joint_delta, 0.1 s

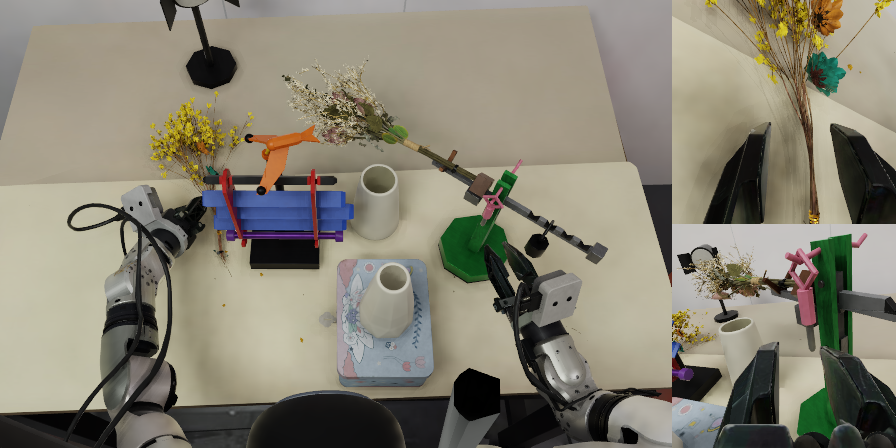R joints -43 -99 93 -24 85 -65 -7, 298 -227 174, 96 29 0, 28 -94 -17, 22. L joints -57 40 -19 56 -74 30 -6, 461 210 44, 85 -25 -46, 7 -82 57, 32. Camera -9 -3 864, 46 -2 -89, -5 -100 -1

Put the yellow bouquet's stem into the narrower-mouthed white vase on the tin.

R500500500500500500500501 L497501497501500499498499
